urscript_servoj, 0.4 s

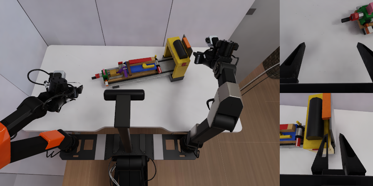R joints -14 88 -75 20 29 -6, 386 -339 241, 80 29 -52, 23 -96 -17, 20. L joints -34 59 -48 29 26 -22, 223 275 183, 76 -2 -65, 0 -100 3, 96. Camera -178 -37 896, 46 -2 -89, -1 -100 2
servoj([-0.2438, 1.5309, -1.3073, 0.3556, 0.4996, -0.1133]) # right
rq_move(202) # right
servoj([-0.5891, 1.0360, -0.8451, 0.5132, 0.4502, -0.3796]) # left
rq_move(2) # left

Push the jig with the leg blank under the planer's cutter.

servoj([-0.2352, 1.5395, -1.2996, 0.3359, 0.4973, -0.1113]) # right
rq_move(205) # right
servoj([-0.5902, 1.0320, -0.8451, 0.5132, 0.4503, -0.3796]) # left
rq_move(0) # left
